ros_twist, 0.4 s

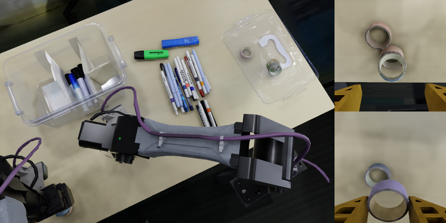R 261 60 69, 14 3 -99, 3 -100 -3, 36. L 221 303 85, -14 3 -99, -9 -100 -2, 60. Camera 129 27 830, 21 -12 -97, -50 -86 0

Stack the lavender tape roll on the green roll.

right_twist: {linear: {x: -0.004, y: 0.011, z: -0.027}, angular: {x: -0.03, y: 0.02, z: 0.01}}
right_gripper: {position: 0.000}
left_twist: {linear: {x: 0.001, y: 0.001, z: 0.000}, angular: {x: 0.00, y: -0.01, z: -0.01}}
left_gripper: {position: 0.062}
